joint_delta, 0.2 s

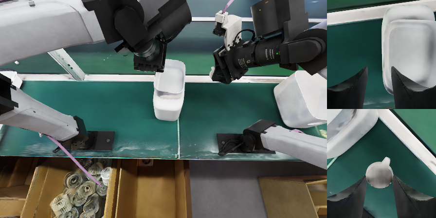R joints 30 56 55 -51 -9 -11, 199 -171 193, 45 45 -77, 70 -72 -1, 40. L joints -61 90 86 -65 -27 -49, 205 46 210, 55 -6 -83, -13 -99 -1, 36. Camera -87 2 567, 38 1 -92, 2 -100 -1

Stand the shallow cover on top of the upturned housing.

R518517517497501505490 L533427463517494557501
